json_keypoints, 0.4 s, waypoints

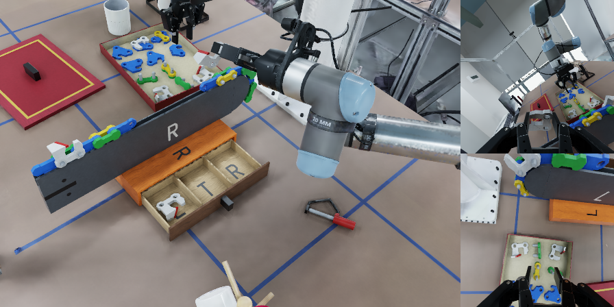R 291 -249 168, 12 10 -99, 99 2 13, 48. L 415 61 356, 13 -97 -19, -80 1 -60, 47. Camera 936 621 904, -47 -46 -75, -75 66 7
{"right": {"points": [276.1, -260.8, 286.3, 257.0, -249.4, 163.6, 324.6, -247.9, 172.1]}, "left": {"points": [399.6, 178.1, 379.0, 388.1, 61.7, 335.9, 442.0, 60.9, 376.4]}}

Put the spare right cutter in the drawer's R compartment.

{"right": {"points": [207.9, -328.3, 179.4, 180.7, -393.9, 77.0, 248.3, -388.5, 78.0]}, "left": {"points": [399.7, 177.8, 379.0, 404.2, 61.2, 348.0, 426.2, 60.9, 364.6]}}
